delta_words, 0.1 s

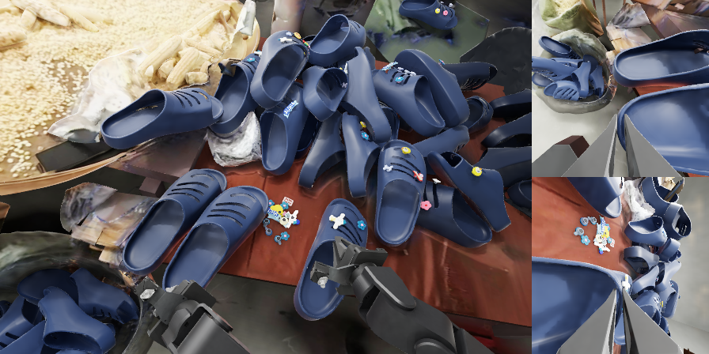R 221 527 175, -18 54 82, 17 -81 57, 8. L -119 583 75, -53 71 46, 59 -8 81, 10. Camera 645, 11 85 52, 99 -12 0

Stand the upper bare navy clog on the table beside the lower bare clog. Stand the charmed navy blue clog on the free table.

R left 3 down 11 near 2 tipaway 0 close 8 L right 4 down 9 away 1 ccw 2 close 10
